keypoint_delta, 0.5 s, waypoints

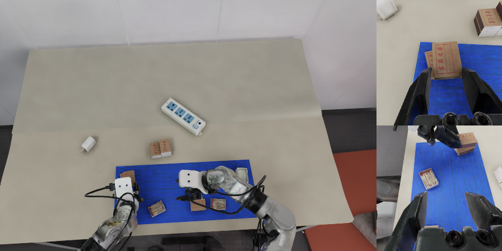R -21 918 224, -76 65 -5, -5 1 100, 49. L -187 965 256, -12 62 77, 99 3 14, 36. Camera 1020, 1 90 44, 100 -1 0

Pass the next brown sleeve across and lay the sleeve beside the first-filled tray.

R500500500501500495500500504 L482486489576500472588503517
